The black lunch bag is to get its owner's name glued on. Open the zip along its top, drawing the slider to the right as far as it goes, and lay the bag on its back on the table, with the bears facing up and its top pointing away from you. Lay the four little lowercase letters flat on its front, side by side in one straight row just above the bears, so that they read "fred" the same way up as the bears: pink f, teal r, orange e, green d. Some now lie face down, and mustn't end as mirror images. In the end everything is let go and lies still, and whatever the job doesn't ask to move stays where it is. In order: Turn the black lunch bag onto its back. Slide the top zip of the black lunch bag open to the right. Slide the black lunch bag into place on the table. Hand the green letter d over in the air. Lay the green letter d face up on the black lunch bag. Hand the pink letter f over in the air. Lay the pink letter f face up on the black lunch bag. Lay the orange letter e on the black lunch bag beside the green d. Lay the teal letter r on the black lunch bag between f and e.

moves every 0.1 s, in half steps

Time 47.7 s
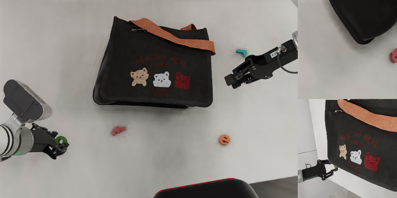C575 R542707313423556469558581502021e591656290 L451742290532594515571487431032e412658226

R496472444489482504500 L524476500505504483490
R494468432487478506500 L526472501505502481490e503510480
R491468435487478504500 L529472499505502481490e507512481
R489468435485476503500 L535474496504502478490
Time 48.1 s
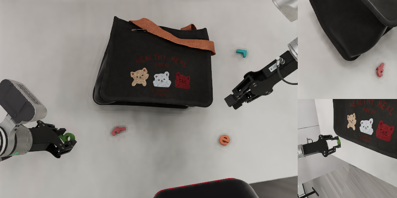C575 R540701300428550452556583503021e590658289 L457736290545588518567481428032e413660223

R492466442486480508500 L533476496503502480490
R492466444487482506500 L535474498505502481490
R490466439485480505500 L539472497506504479490
R491472448487482506500 L533476496503504480490
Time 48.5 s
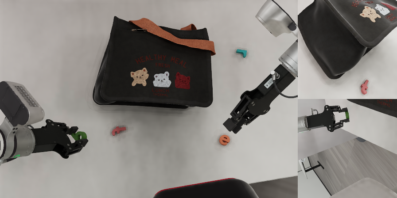C575 R538695287435542436553585502021e594657288 L464731290557579520562475425032e414661220

R491472450483482505500 L537474498504504478490
R488470441479478504500 L547468500506504475490
R491476460485484505500 L535478498505502481490
R488480465481490507500 L537476496506502479490
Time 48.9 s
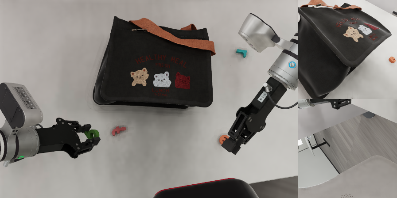C575 R537690277443530424550586496021e593656289 L472725290569569522555470422032e416664219

R485480457473490505500 L547468498508504475490
R480484466474506508500 L557462498509504471490
R479490482480524509500 L557462500507504469490
R485502495488536508500 L557462500507504469490
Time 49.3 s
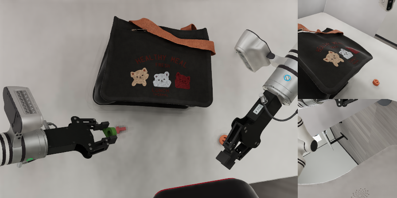C575 R533687271436515425545587479021e596660284 L483718290582552524546465418032e420668218

R483506505495538507500e575534432 L557462500509504469490
R485512514499540508500e569524433 L557462500509504469490e540532503
R488514522501540506500 L555464499509504469490e542532505
R487518526501540504500 L555462497509504469490
